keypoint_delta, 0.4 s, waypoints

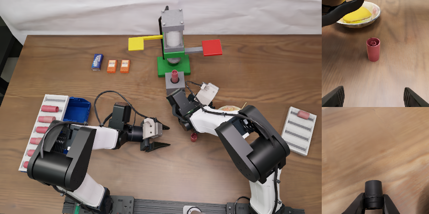R 114 807 401, 45 58 68, 82 4 -58, 20. L -41 794 251, 92 40 2, 2 0 -100, 58. Camera 856, -7 90 42, 100 8 0

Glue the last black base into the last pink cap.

R549450497466562447454563454 L547538505500501496499501505
